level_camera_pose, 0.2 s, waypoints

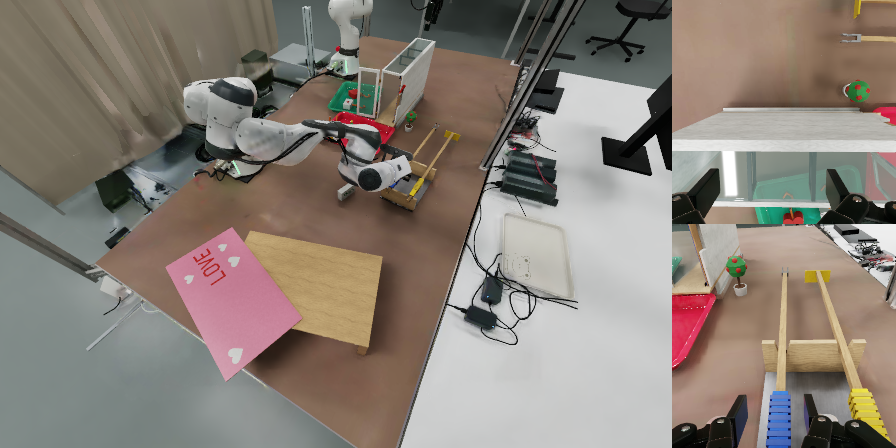R 241 758 820, 44 55 70, 85 0 -53, 50. L 415 462 1426, 0 100 1, -52 1 -85, 87. Camera 864, -2 81 59, 100 2 0
R560689455544555570585500447050 L604615606500600501448501415087

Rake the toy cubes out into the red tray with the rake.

R561689455544555571585500447050 L604615607500600501448501415088
